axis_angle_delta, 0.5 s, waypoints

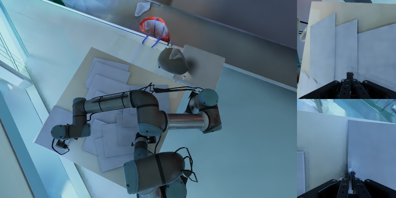R 733 238 30, 17 1 -99, 99 0 17, 8. L 318 9 40, 26 -59 -76, -30 70 -65, 0. Camera 203 170 1373, 11 -25 -96, -93 -38 0

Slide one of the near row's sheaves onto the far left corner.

right position: -0.8 -0.1 3.8; rotation: -0.18 -0.81 -0.56 0.3; gripper: 2.4
left position: 0.1 -0.1 0.0; rotation: -0.97 -0.11 -0.23 0.1; gripper: 0.0
